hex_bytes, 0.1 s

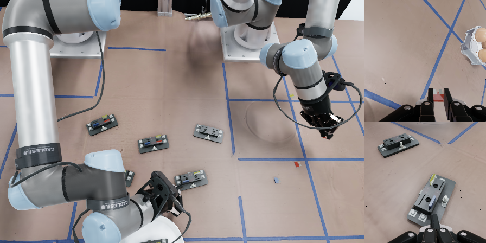R 35 778 218, 55 68 49, 66 0 -75, 0. L 493 701 376, 56 75 -36, 39 -62 -68, 16. Camera 798, 5 86 50, 100 -6 0

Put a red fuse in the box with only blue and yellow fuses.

800800800800800800FED7DF8137C58467BE734FFF
